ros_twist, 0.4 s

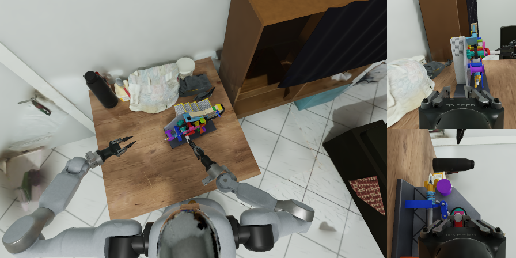R 431 -11 161, 82 58 -1, 1 0 100, 16. L 461 289 173, 51 -82 -25, -86 -49 -13, 30. Camera 78 -21 1264, 36 -2 -93, -8 -100 -1

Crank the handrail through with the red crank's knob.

right_twist: {linear: {x: 0.008, y: -0.021, z: 0.051}, angular: {x: 0.00, y: 0.00, z: 0.00}}
right_gripper: {position: 0.000}
left_twist: {linear: {x: 0.000, y: 0.000, z: 0.000}, angular: {x: 0.00, y: 0.00, z: 0.00}}
left_gripper: {position: 0.029}
